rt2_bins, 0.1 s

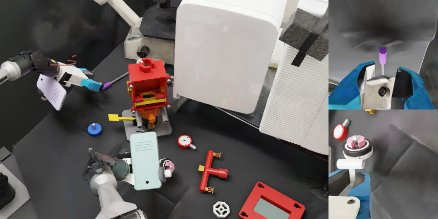R 297 -104 62, 58 -12 -81, -70 -58 -42, 10. L 503 267 57, 59 -14 -79, 24 97 0, 37. Camera -191 -482 1119, 53 34 -78, 54 -84 0

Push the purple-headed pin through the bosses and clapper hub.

0 131 129 131 141 126 122 255 128 128 128 128 128 128 185
